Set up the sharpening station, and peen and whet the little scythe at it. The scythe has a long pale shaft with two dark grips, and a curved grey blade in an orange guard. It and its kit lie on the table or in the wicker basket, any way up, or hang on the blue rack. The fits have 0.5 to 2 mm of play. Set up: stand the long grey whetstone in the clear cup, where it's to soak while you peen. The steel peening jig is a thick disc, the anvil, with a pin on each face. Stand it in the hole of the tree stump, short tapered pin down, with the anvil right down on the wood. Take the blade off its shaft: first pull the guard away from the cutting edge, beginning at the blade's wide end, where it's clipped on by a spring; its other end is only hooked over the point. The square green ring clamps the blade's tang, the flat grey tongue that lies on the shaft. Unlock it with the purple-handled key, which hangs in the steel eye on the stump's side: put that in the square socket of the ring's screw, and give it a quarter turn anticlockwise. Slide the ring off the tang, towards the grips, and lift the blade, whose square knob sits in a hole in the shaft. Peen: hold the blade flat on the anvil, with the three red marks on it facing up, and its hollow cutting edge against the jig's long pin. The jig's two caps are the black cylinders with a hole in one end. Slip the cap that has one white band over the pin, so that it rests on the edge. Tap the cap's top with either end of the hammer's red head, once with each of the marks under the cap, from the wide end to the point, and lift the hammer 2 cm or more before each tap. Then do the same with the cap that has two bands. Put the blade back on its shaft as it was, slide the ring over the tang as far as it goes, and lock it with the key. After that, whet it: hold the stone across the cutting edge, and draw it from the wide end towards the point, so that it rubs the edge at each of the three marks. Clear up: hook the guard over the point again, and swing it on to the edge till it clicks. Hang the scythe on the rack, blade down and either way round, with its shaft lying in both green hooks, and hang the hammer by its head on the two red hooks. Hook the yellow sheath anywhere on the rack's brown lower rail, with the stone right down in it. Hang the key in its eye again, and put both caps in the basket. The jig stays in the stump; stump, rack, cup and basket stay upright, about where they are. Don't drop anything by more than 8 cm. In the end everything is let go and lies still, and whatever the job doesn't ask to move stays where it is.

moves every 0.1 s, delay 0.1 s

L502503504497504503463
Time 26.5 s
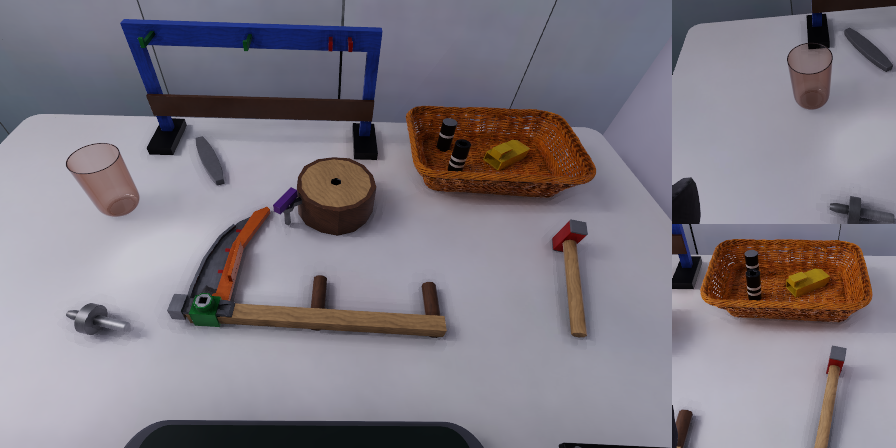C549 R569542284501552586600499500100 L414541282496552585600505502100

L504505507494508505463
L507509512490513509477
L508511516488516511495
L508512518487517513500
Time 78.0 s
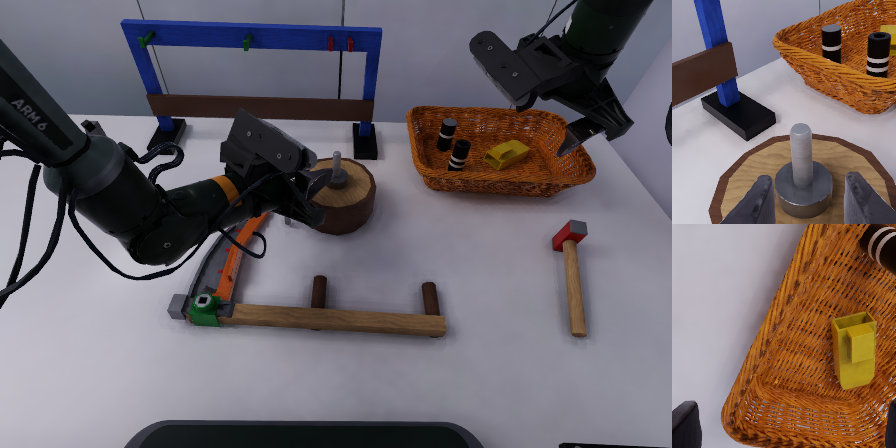C549 R571571356520594527460483590079 L495583346566526570572501431031

R504521525495496496500
R505523527494495496500
R506526529493495495500
R506522520494496495500
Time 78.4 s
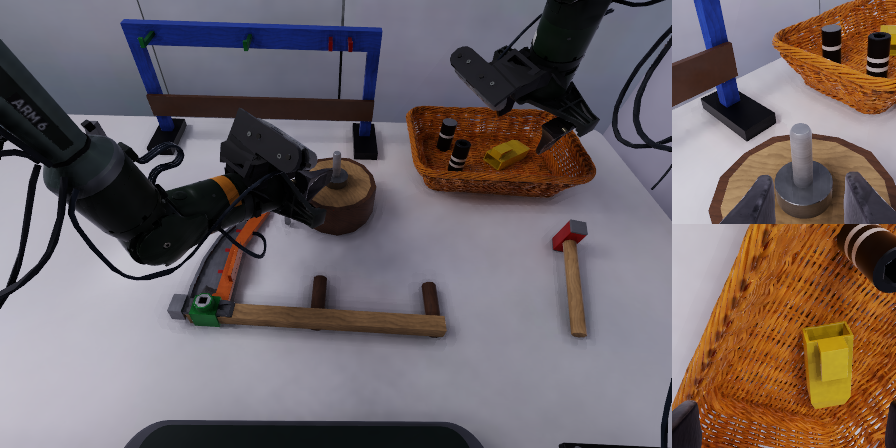C549 R571578366522595524455488588079 L495583346566526570572501431031

R506519516494497496500
R506516514495498496500
R505514514495498497500
R505513511495498497500
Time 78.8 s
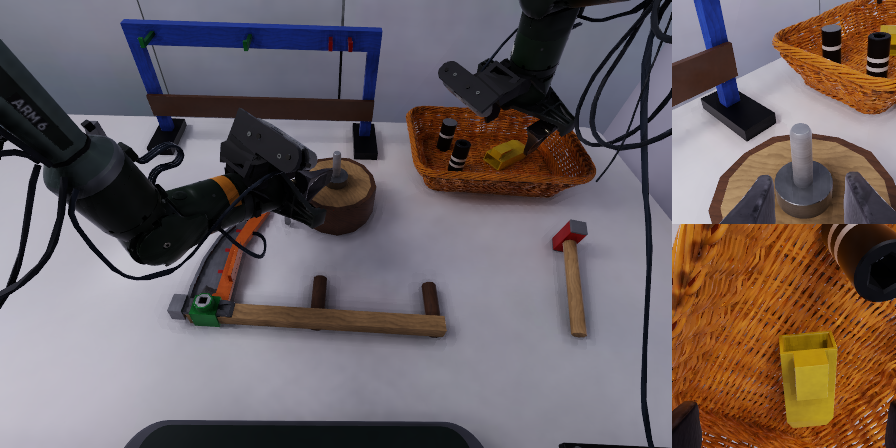C549 R571585373524595521451493587079 L495583346566526570572501431031

R505511508496498497500
R506509506496499497500
R506508504496499498500
R505507504497499498500
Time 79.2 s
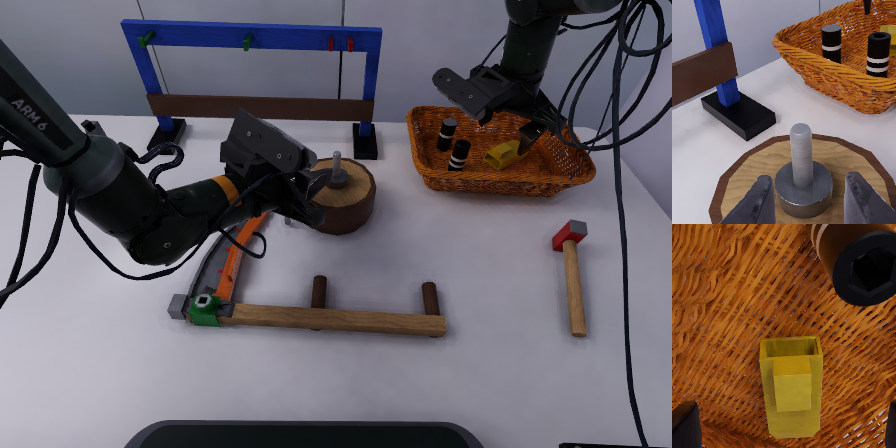C549 R572588377525595519449496586079 L495583346566526570572501431031

R505507504497499498500
R505507504497499498500
R505505502497500498500
R506503499497500498500
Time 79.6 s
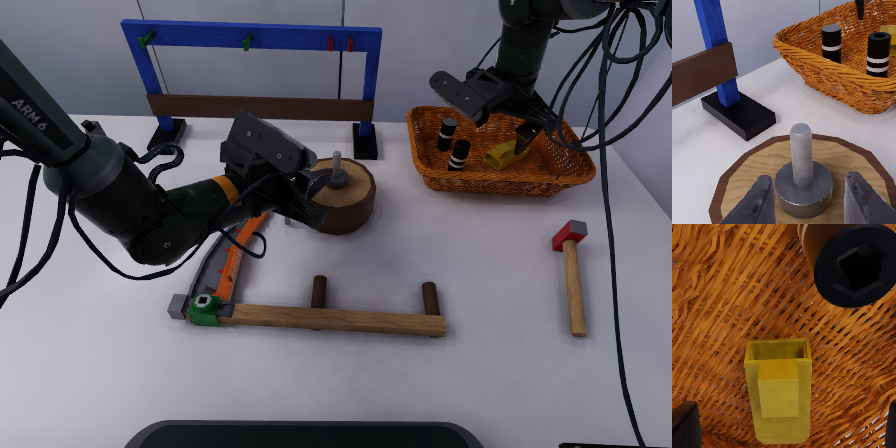C549 R572590379526595518448498586079 L495583346566526570572501431031

R505502498
R505501497
R505501497
R505502497
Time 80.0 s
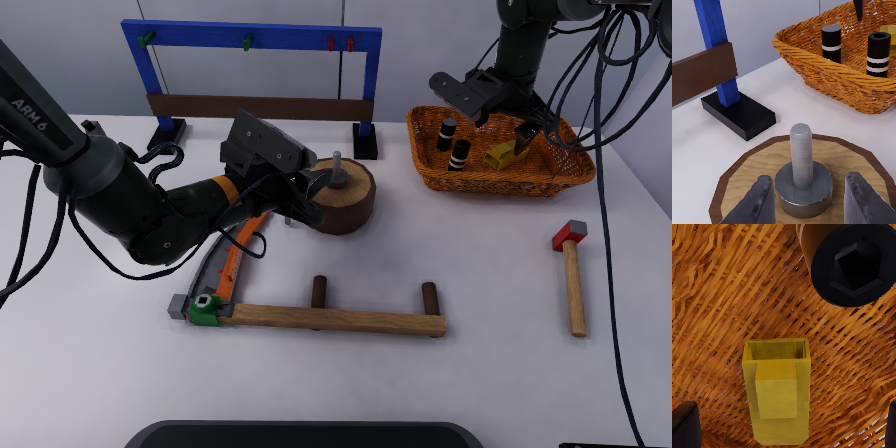C549 R572590379526595517448499586079 L495583346566526570572501431031

R504501498
R503501499
R502500500
hold
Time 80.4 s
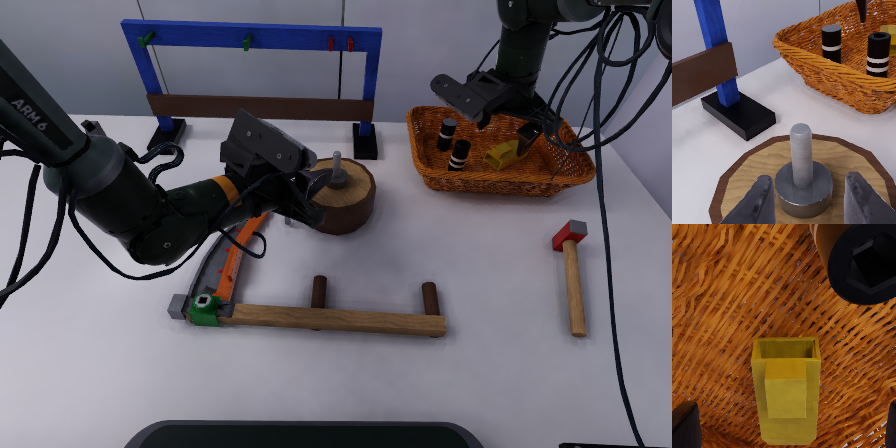C549 R573591378527595516448501586079 L495583346566526570572501431031

hold
hold
hold
R503509501500499501479
R506516502499499502479
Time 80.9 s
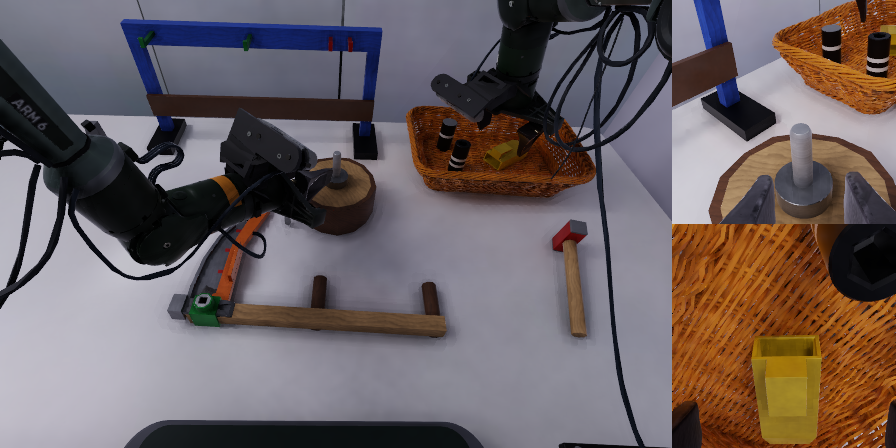C549 R573591378527595516448501586074 L495583346566526570572501431031

R507519503499499502489
R505520503
R502516503501499503500
R499513504501499503500
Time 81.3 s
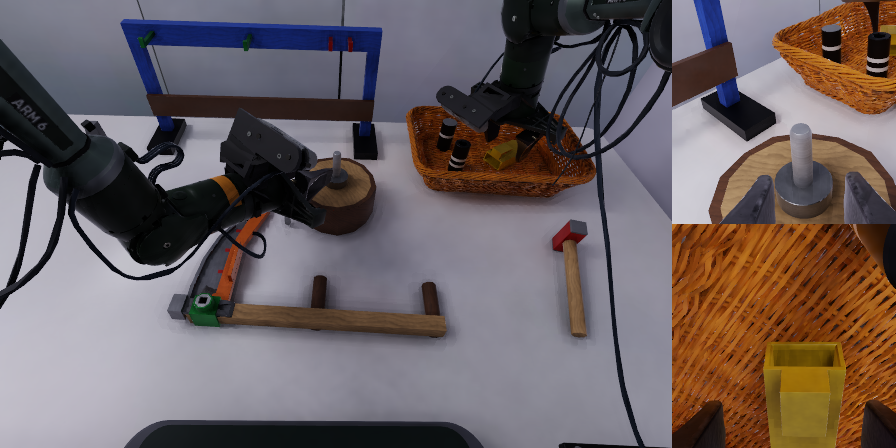C549 R576596378527595513448503585058 L495583346566526570572501431031

R498510503
R498510502
R498510503
R499510503
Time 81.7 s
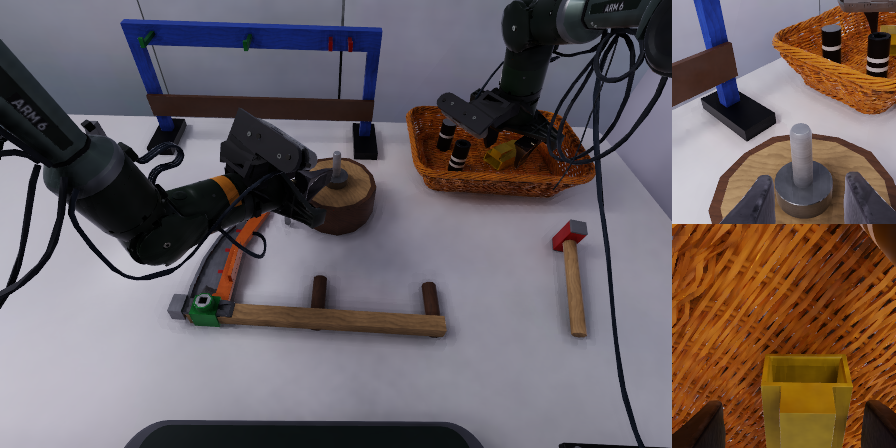C549 R577599379526596513447503585058 L495583346566526570572501431031

R499510503
R498507503
R498505502
R498504501
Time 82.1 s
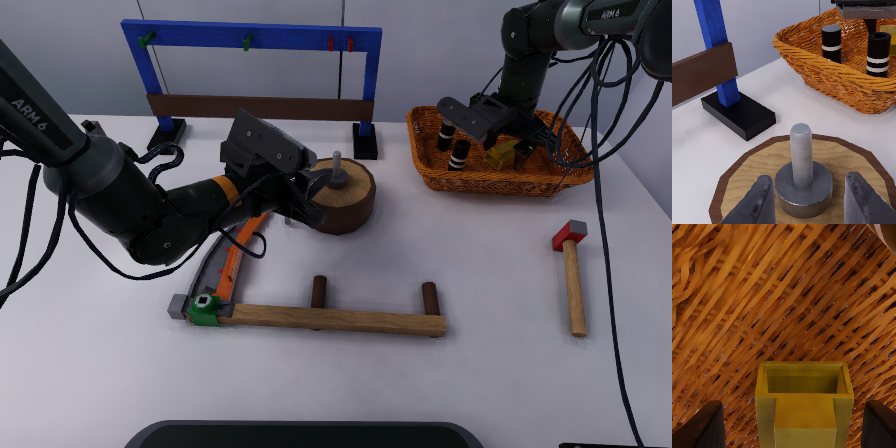C549 R577601379526596513447502585058 L495583346566526570572501431031

R497502501
R497502501
R497502501
R497502501
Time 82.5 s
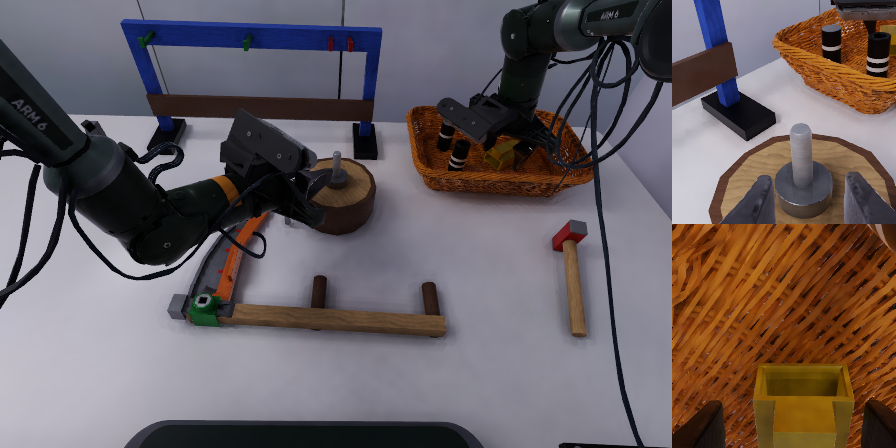C549 R577601380525596514447502585058 L495583346566526570572501431031

R498501500
hold
hold
hold
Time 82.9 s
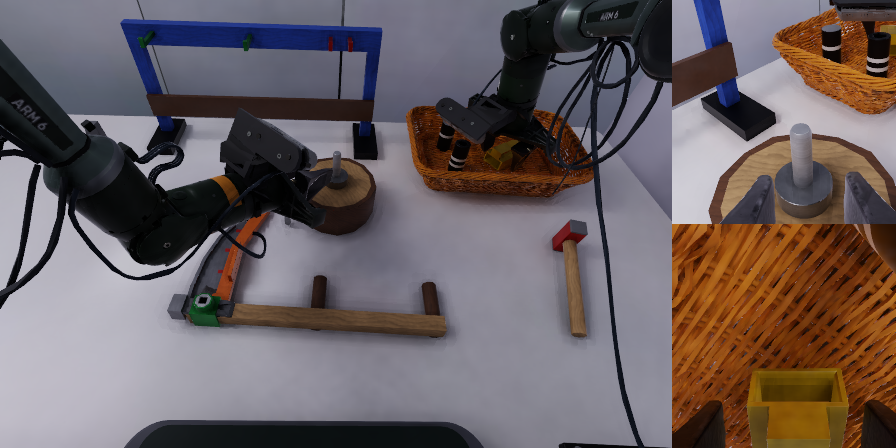C549 R577602380524596514447501585058 L495583346566526570572501431031

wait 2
R500500500501500500460
R500500500501500500460
R500500500500500500460
R500498501500500500465
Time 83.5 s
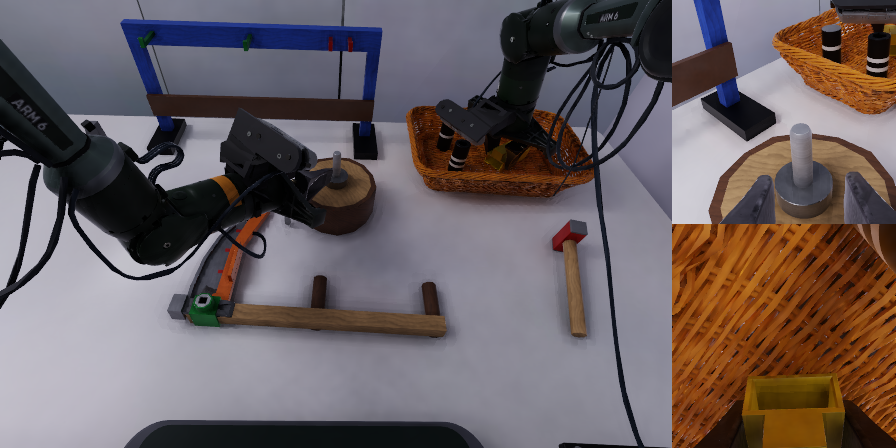C549 R577602379524596514447501585036 L495583346566526570572501431031

R500498501500500500465
R500498501500500500465
hold
hold
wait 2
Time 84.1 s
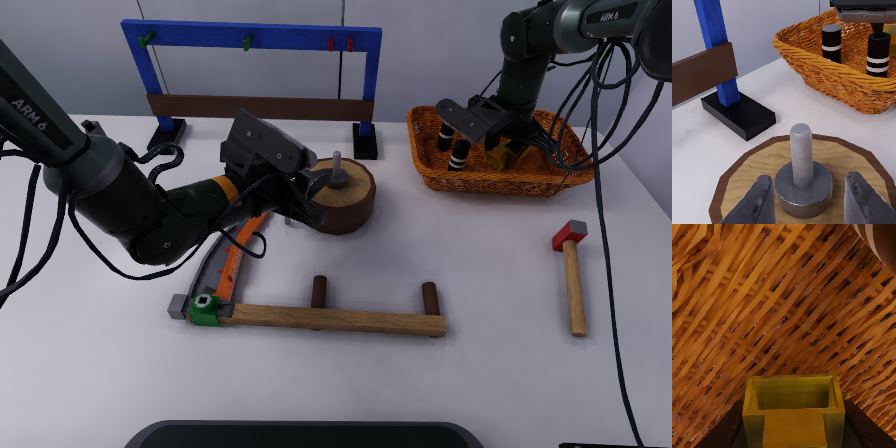C549 R577602380524596515447500585036 L495583346566526570572501431031

hold
hold
hold
hold
R500488498 L499497494502505502539
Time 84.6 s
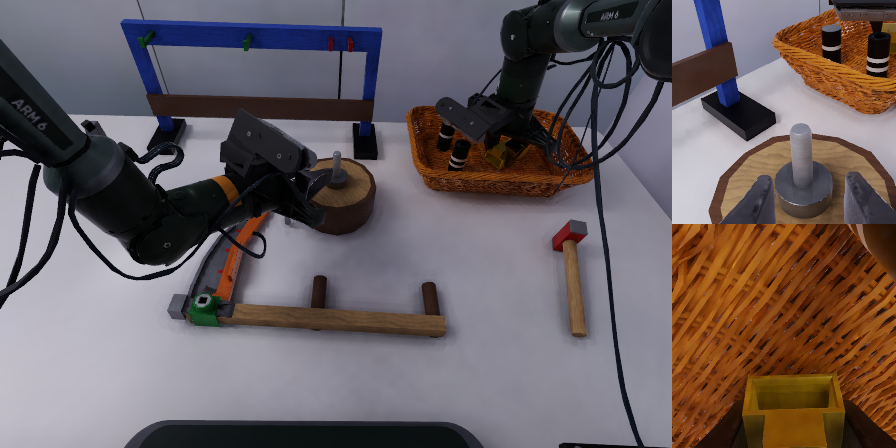C549 R576602380524596515447500585036 L495583346566526570572501431031

R500476498 L497494488504509504539
R496466494502500499490 L495491479507514507524
R490459492506501499490 L494489474509518508505
R482461486511501499490 L495490474508518508500
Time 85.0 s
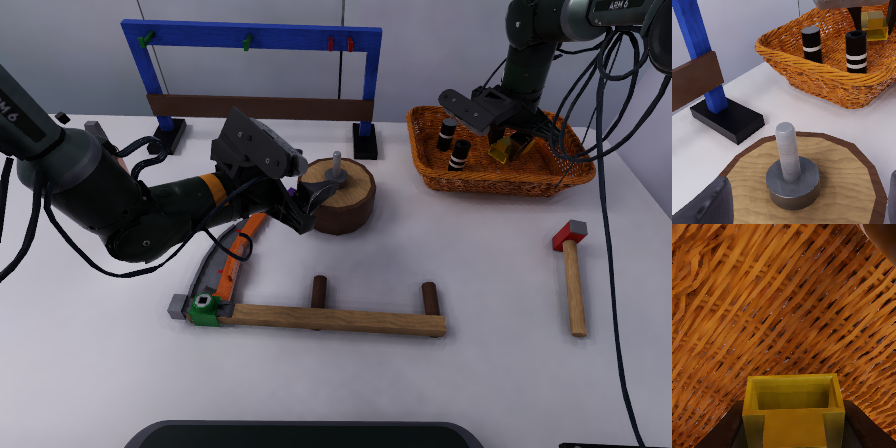C549 R576596379524596515447500585036 L494580342572526564565508424069

R475468480514501500490 L496491476507517507500
R472473479517500500490 L497493478506515507500
R471473481519499503490 L496494479506514508500
R470472482520499505490 L495496478506514509500
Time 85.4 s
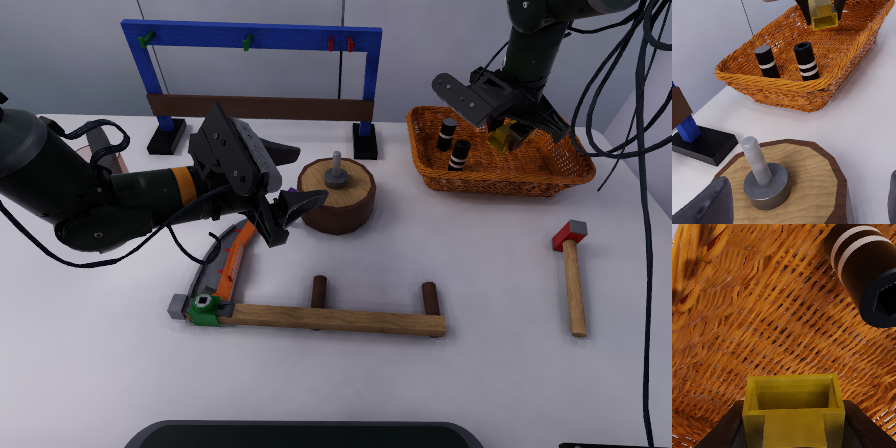C549 R569586372525593526447490584036 L492576335582525552548519415069

R474474485519499505490 L495497480505513508500
R473474484519499508490 L494497478506514508500
R472474482519498510490 L493496477506515509500
R476477486516498509490 L494498480505513508500
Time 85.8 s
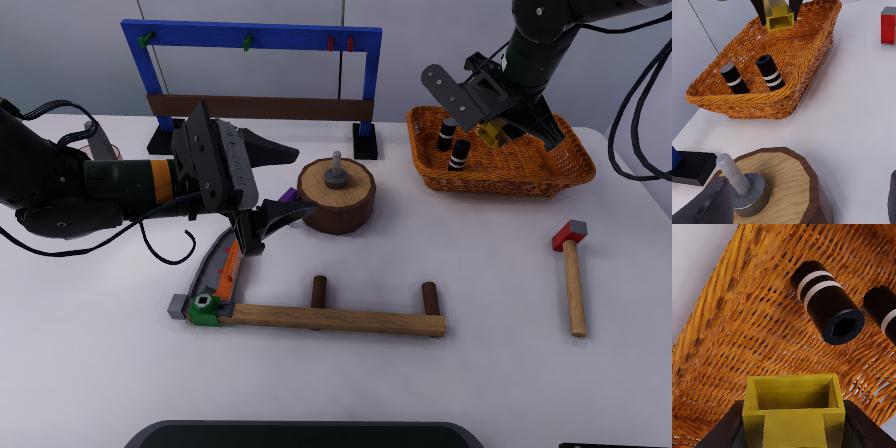C549 R561578365520588543448472580036 L491572329587527541532530410069

R473477485517497511490 L494497479504514508500
R471477482517496514490 L493496477504515508500
R476481485514497512490 L494498482503511507500
R473481485514496514490 L494497481504513508500
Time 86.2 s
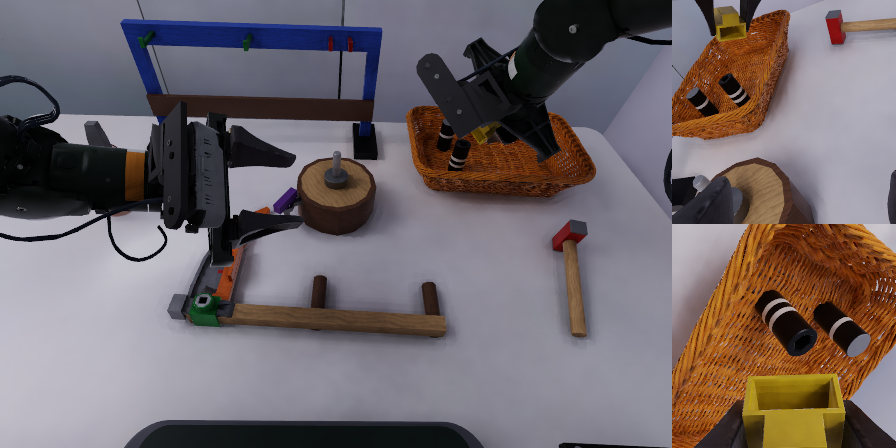C549 R553571359509581558450453573036 L489570322591531527514538409069

R470480482514496517490 L493495479506514509500
R475484485511496514490 L494496485504511507500
R473484483510495517490 L497499494502505504500
R469484480510494519490 L498501502
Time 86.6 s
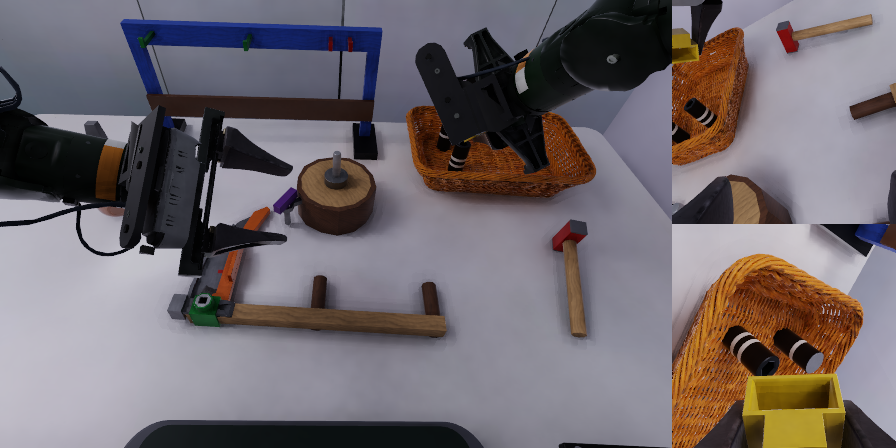C549 R546566354496574568456438565036 L487568315592536516498545411069

R464484474509493524490 L499500505
R461484472508493527490 L499500505
R461485472506492527490 L500500504
R461486472503492528490 L500501504
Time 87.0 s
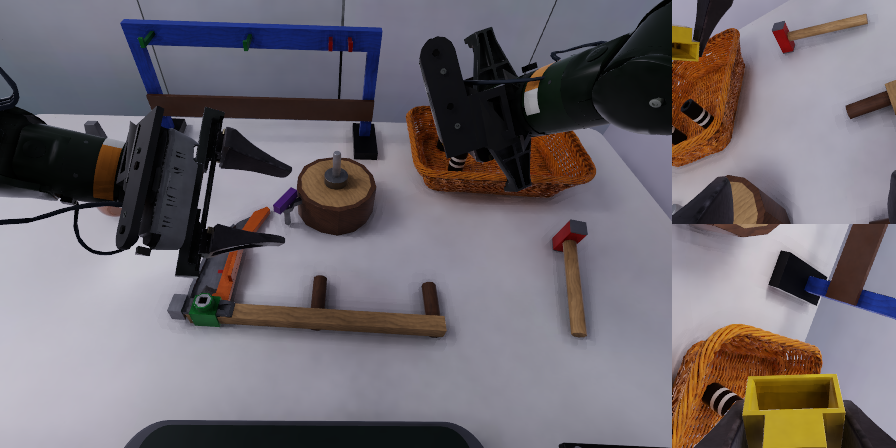C549 R536563347476564573467424556036 L487568315592536515497545411069

R461488471499491528490 L500501503
R460490469497489527490 L500500502
R461493468494489526490
R463495469492489525490
